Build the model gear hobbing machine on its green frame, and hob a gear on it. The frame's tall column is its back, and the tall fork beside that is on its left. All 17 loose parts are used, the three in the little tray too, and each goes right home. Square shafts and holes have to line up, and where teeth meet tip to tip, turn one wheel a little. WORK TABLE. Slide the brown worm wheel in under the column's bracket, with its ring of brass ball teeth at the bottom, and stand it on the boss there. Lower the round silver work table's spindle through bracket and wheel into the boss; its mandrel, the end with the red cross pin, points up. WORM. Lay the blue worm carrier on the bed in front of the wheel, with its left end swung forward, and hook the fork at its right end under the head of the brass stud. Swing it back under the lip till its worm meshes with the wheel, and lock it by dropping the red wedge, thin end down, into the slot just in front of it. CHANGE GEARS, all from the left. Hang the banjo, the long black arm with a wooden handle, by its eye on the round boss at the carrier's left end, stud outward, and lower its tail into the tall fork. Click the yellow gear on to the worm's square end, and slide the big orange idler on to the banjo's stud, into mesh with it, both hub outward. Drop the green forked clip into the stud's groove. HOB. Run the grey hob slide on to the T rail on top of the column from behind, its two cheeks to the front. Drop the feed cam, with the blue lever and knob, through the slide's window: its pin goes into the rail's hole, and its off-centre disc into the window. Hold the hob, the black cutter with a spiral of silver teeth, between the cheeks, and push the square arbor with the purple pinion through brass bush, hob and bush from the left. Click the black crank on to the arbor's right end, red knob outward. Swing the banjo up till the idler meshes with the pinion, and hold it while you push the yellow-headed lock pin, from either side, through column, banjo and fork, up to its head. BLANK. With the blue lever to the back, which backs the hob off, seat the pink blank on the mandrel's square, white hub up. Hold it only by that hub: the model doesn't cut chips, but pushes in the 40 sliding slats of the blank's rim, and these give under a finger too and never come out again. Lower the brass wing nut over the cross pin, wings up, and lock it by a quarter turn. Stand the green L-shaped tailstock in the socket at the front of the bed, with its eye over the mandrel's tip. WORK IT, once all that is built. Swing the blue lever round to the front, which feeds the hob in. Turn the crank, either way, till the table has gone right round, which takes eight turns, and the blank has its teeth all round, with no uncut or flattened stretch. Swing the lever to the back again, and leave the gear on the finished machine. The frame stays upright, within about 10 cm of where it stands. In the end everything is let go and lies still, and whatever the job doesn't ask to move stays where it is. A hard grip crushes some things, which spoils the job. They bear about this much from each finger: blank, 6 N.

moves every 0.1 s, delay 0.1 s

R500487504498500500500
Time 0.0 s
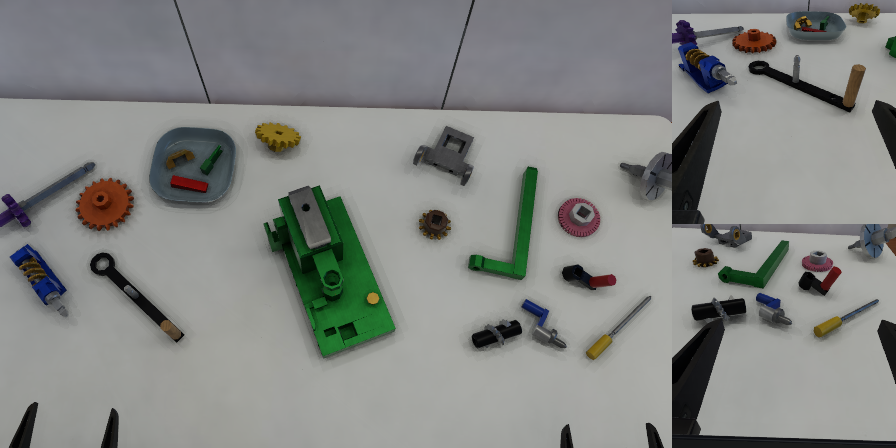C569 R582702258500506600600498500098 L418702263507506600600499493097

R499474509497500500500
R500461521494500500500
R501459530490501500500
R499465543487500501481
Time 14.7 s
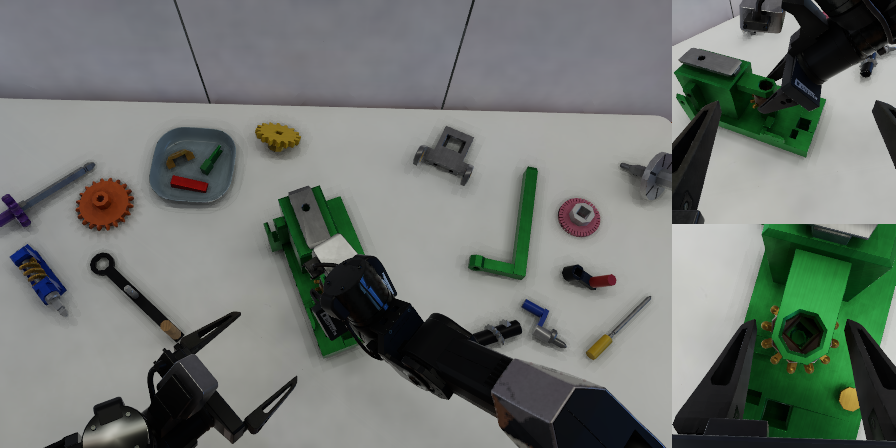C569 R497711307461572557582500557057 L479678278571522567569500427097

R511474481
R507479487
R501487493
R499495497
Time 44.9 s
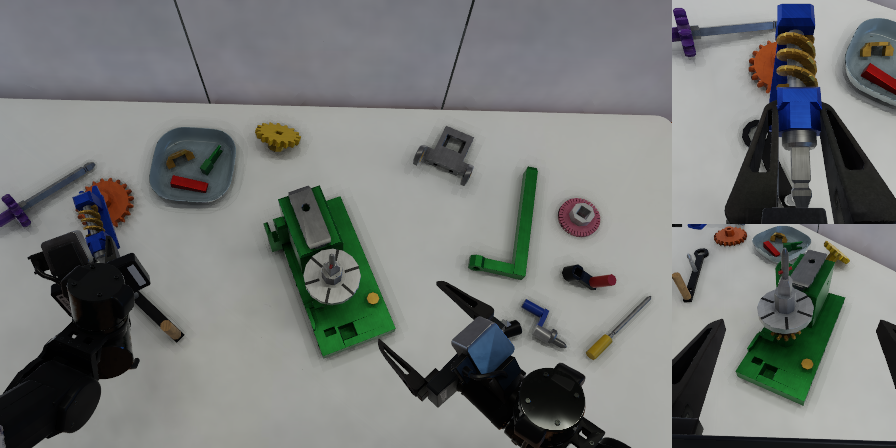C569 R520677287434524571573500568096 L419700317468543585592494538026

L537477508508512498490
L526481506506508498490
L526481504506508498490
L531479503507510497490
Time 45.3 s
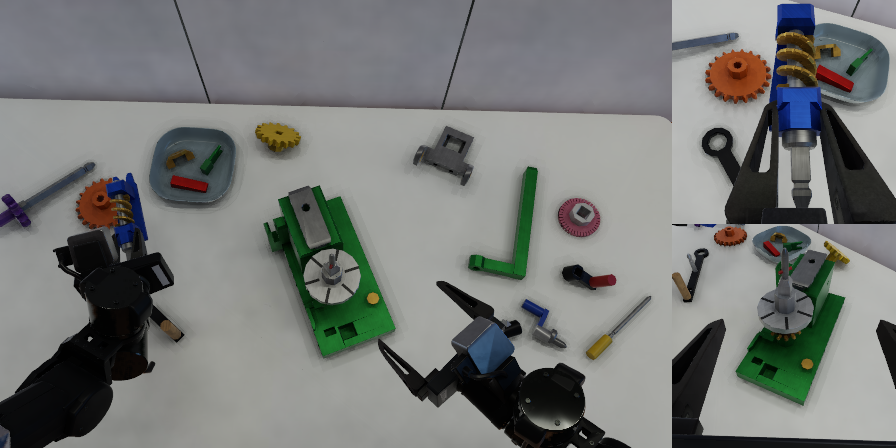C569 R520677287434524571573500568096 L430695319480539590596491525026

L538477503508512497490
L526481502507508497490
L526481500507508497490
L530479498507509497490
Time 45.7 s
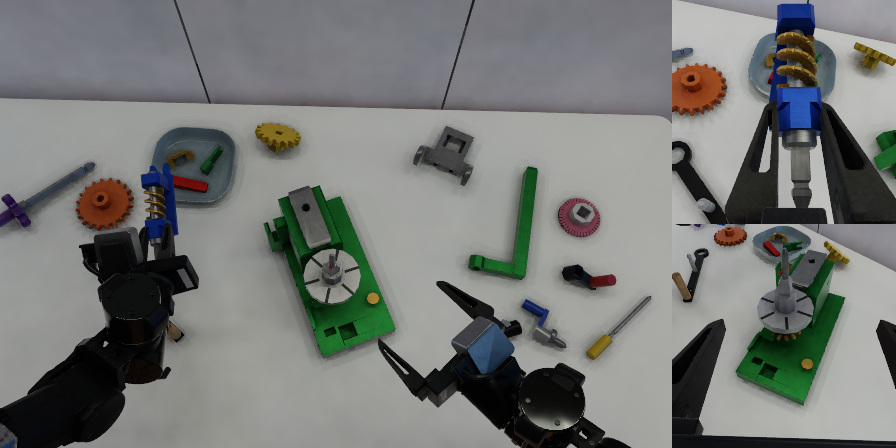C569 R520677287434524571573500568096 L441690319493534594599488512026

L538476496508512496490
L527480498506508497490
L526481496506508497490
L530480493506510497490
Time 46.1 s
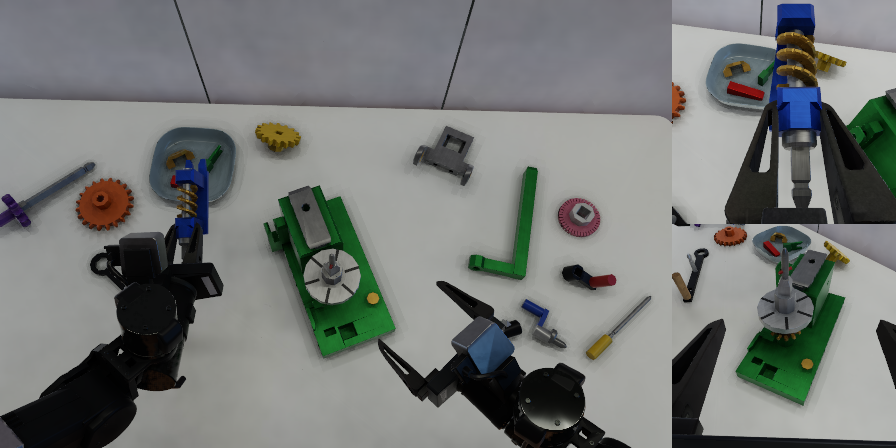C569 R520677287434524571573500568096 L452686317505529596599486499026

L536477490507512496490
L525480494506508496490
L525481492506508496490
L530481488506510497490
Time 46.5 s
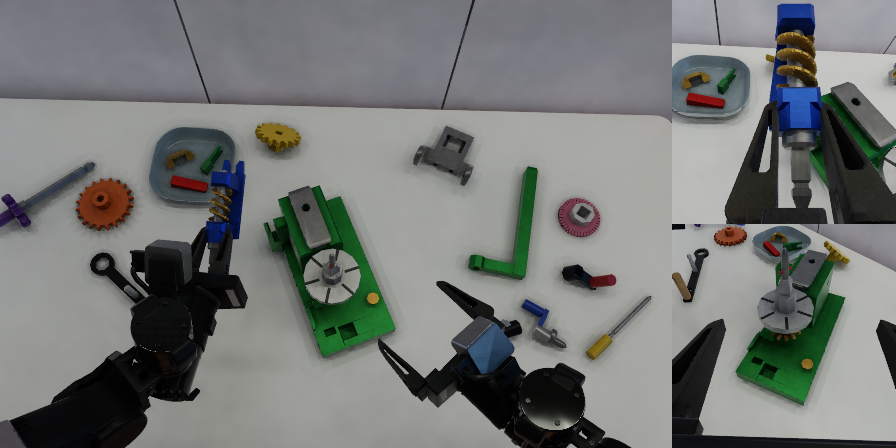C569 R520677287434524571573500568096 L463681314518524595598485486026

L536479485506513496490
L524483490505509496490
L523484487505508496490
L528485483505510497490
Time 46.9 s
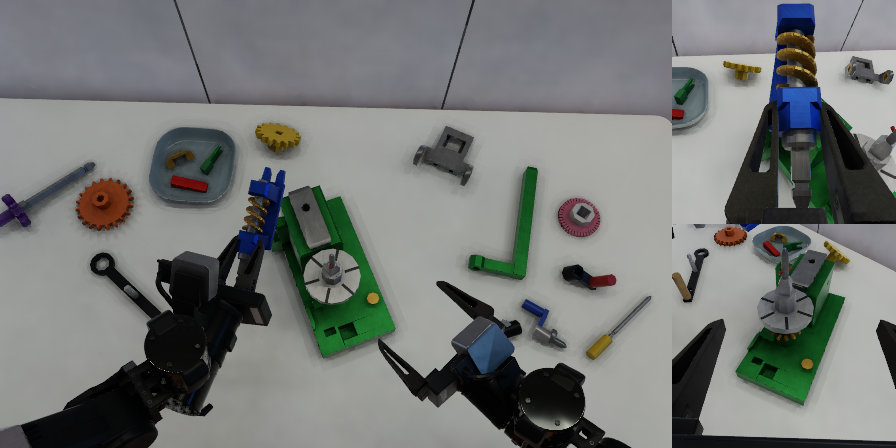C569 R520677287434524571573500568096 L473678309531520593595484472026

L534485478505513497490
L523487485503509497490
L521490484503509498490
L525493479503511499490
